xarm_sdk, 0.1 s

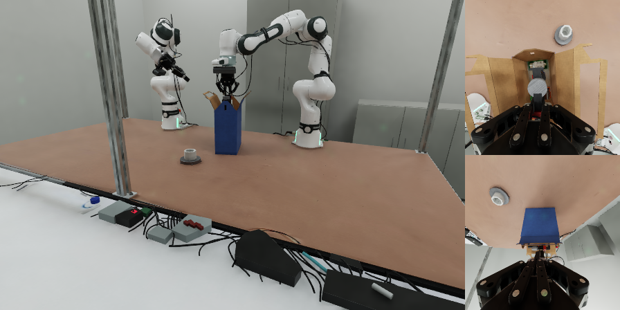R 338 -120 403, -23 73 -64, -96 -30 0, 0. L 269 101 303, 1 0 -100, 24 -97 1, 19. Camera 1665 804 487, -85 -41 -32, -43 90 0
right.set_servo_cartesian([338.3, -120.3, 402.8, 179.8, 50.0, -73.0])
right.set_gripper_position(4)
left.set_servo_cartesian([268.5, 101.4, 303.1, 179.7, -0.3, 13.7])
left.set_gripper_position(180)

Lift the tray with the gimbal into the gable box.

right.set_gripper_position(1)
left.set_servo_cartesian([262.3, 100.3, 272.3, 180.0, -0.4, 13.0])
left.set_gripper_position(1)
